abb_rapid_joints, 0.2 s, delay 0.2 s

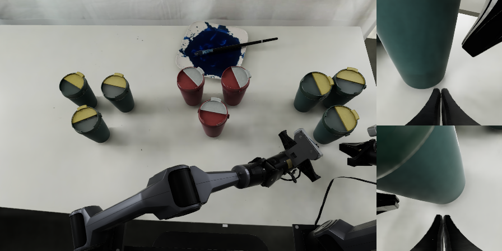R joints -60 107 -45 53 60 -111, 269 -399 46, 46 54 -71, 43 -83 -36, 0. L joints -70 147 -105 -33 -15 24, 266 -312 36, 46 -78 -42, -86 -51 0, 0. Camera -2 -13 843, 38 10 -92, 6 -99 -8
T_ROB_R: MoveAbsJ [-60.2,106.9,-45.4,53.3,60.5,-111.3], vmax, fine, tool0;
T_ROB_R: g_MoveTo 0.0;
T_ROB_L: MoveAbsJ [-70.1,146.9,-105.2,-32.8,-14.8,23.6], vmax, fine, tool0;
T_ROB_L: g_MoveTo 0.0;

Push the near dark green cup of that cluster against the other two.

T_ROB_R: MoveAbsJ [-60.2,106.9,-45.3,53.5,60.2,-111.5], vmax, fine, tool0;
T_ROB_L: MoveAbsJ [-69.8,148.4,-107.6,-36.3,-14.3,26.6], vmax, fine, tool0;
